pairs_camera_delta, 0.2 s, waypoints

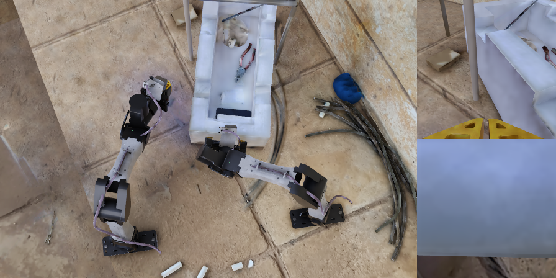R 62 8 1436, 3 -47 88, 99 10 2, 93. L -149 -196 1370, 45 -76 46, 89 44 -14, 2. Camera 1511, -1 -27 -96

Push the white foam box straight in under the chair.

R: position x=+15 y=-38 z=+16 rotation rx=+4.1 ry=+3.9 rz=-1.6 grip=-1 | L: grip=+1
